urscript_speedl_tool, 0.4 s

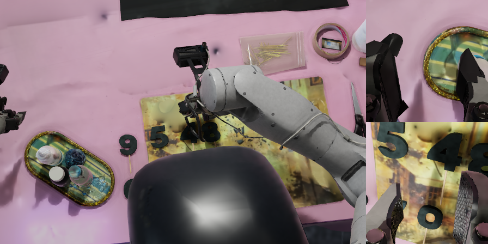R 23 1169 299, -28 96 9, 94 26 22, 37. L -370 1148 285, 20 90 39, 96 -10 -27, 36. Camera 1303, 0 97 23, 100 0 0

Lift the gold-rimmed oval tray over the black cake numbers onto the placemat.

speedl(in_tool([-0.110, -0.195, 0.144, 0.07, -0.30, 0.06]), a=5) # right
rq_move(204) # right
speedl(in_tool([-0.085, -0.022, 0.106, -0.29, -0.56, 0.18]), a=5) # left
rq_move(205) # left
